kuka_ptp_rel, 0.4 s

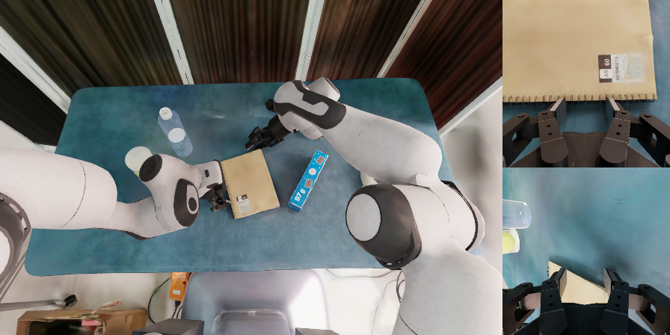R joints -9 59 25 -79 25 121 -74, 653 13 34, -25 66 -71, 26 -66 -70, 45. L joints 36 33 -46 -145 -15 178 39, 476 101 21, 13 -40 -91, -95 -32 0, 50. Camera 199 -22 869, 41 4 -91, 7 -100 -2

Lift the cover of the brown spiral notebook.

R: PTP_REL {A1 -1.03, A2 -3.84, A3 0.98, A4 -4.20, A5 0.71, A6 0.59, A7 0.31}
R: GRIP(45.1)
L: GRIP(50.1)
